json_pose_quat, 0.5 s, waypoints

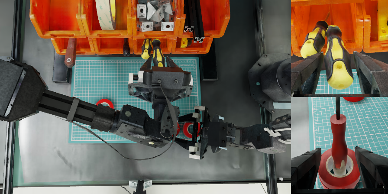R -146 -101 62, 14 92 -36, 99 -15 0, 44. L 29 -53 181, 92 -3 -40, -4 -100 -2, 38. Camera -146 -6 678, 16 -2 -99, -2 -100 2
{"right": {"position": [-0.146, -0.101, 0.062], "rotation": [0.367, -0.625, -0.539, -0.428], "gripper": 0.044}, "left": {"position": [0.029, -0.053, 0.181], "rotation": [0.004, 0.836, -0.022, 0.548], "gripper": 0.038}}

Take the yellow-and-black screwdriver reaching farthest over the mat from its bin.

{"right": {"position": [-0.143, -0.152, 0.099], "rotation": [0.367, -0.625, -0.539, -0.429]}, "left": {"position": [0.027, -0.054, 0.182], "gripper": 0.000}}
